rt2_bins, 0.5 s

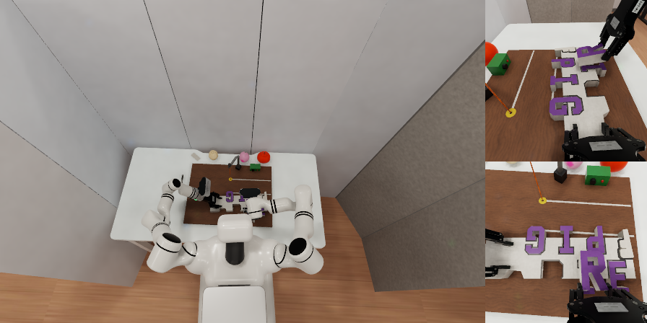R 292 -67 92, 28 2 -96, 5 -100 0, 42. L 347 111 57, 3 -65 -76, -100 -4 -1, 44. Camera -140 -18 1452, 48 0 -88, 3 -100 1

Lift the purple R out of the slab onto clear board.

0 140 74 129 128 117 124 132 128 128 128 128 128 128 74
